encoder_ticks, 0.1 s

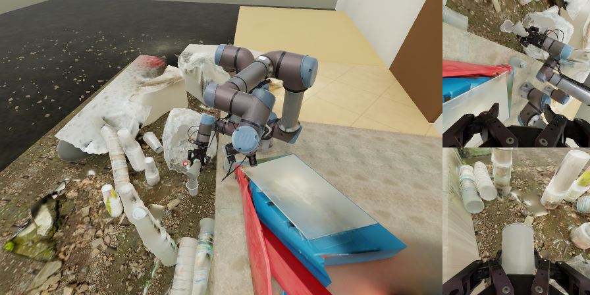R joints -23 -130 -110 3 90 181, 394 403 163, 21 50 -84, 92 -39 -1, 63. L joints 152 -75 72 -45 -101 -127, 114 585 523, -14 -65 -74, 29 -74 60, 88. Camera 192 1258 1171, 5 -72 -69, -100 -6 0
1789,567,801,2080,3072,4110,63,3780,1191,2863,1531,897,602,88

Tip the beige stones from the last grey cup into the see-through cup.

1793,554,840,2002,3072,4115,23,3780,1191,2863,1531,897,602,88
